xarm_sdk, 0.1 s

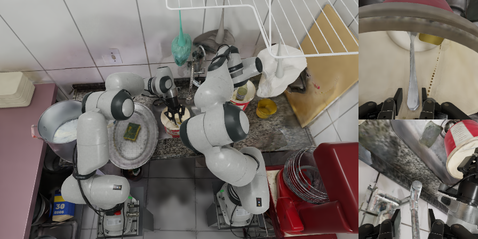R 597 -209 384, 42 54 -73, -79 61 0, 47. L 458 -35 153, -57 -20 -80, 36 -93 -3, 34. Camera -194 -17 1358, 48 -2 -87, -6 -100 -1
right.set_servo_cartesian([596.8, -209.0, 384.0, -180.0, 42.9, -127.7])
right.set_gripper_position(445)
left.set_servo_cartesian([458.0, -34.8, 153.1, -177.8, 37.1, 22.7])
left.set_gripper_position(321)

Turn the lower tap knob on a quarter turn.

right.set_servo_cartesian([596.3, -208.6, 383.9, -179.8, 43.0, -127.5])
right.set_gripper_position(451)
left.set_servo_cartesian([457.4, -35.4, 153.8, -177.8, 37.2, 22.5])
left.set_gripper_position(337)
